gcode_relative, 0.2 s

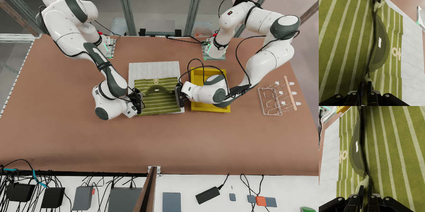R 494 -104 143, -58 38 -72, 78 -2 -63, 12. L 469 125 151, -40 -50 -77, -80 -22 56, 11. Camera 839 25 936, -32 0 -95, -1 100 0

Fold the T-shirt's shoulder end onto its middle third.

T1 G91 G1 X-0.2 Y-0.2 Z0.4 A0.0 B0.0 C0.0 S30.7
T2 G91 G1 X-0.5 Y0.1 Z0.2 A0.2 B-0.2 C-0.1 S30.8
